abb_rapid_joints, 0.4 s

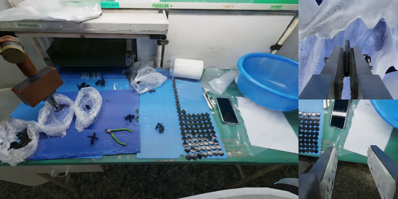R joints 77 11 -19 -108 122 118 54, 372 -525 432, 19 -1 -98, 0 -100 1, 23. L joints -32 46 40 -104 -111 57 -120, 605 339 79, -1 0 -100, 85 -52 -1, 3. Base. Head -10 48. Camera 118 -9 582, 66 -13 -74, -17 -99 2
T_ROB_R: MoveAbsJ [77.2,11.5,-18.7,-107.9,121.7,117.7,53.8], vmax, fine, tool0;
T_ROB_R: g_MoveTo 23.0;
T_ROB_L: MoveAbsJ [-32.3,46.0,39.6,-104.1,-111.0,56.9,-119.7], vmax, fine, tool0;
T_ROB_L: g_MoveTo 3.3;
Set_base [0.0,0.0,0.0];
Set_head [-10.1,47.9];

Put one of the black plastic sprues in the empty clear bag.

T_ROB_R: g_MoveTo 22.1;
T_ROB_L: MoveAbsJ [-31.4,46.3,39.8,-104.3,-110.4,55.8,-120.1], vmax, fine, tool0;
T_ROB_L: g_MoveTo 0.0;
Set_head [-10.0,47.9];
